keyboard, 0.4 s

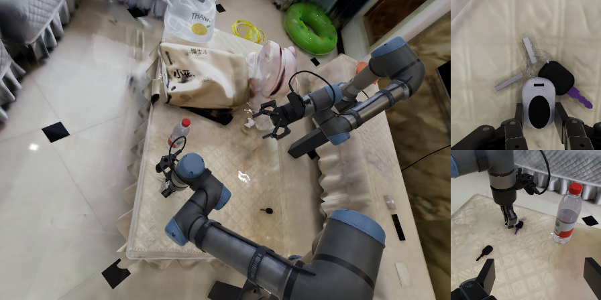R 407 663 437, -75 57 -33, -41 0 91, 87. L 156 938 240, 0 100 1, 67 -1 74, 33. Camera 957, 35 84 41, 92 -38 0

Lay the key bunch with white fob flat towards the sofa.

L> d4 r25 s1 q1 z50
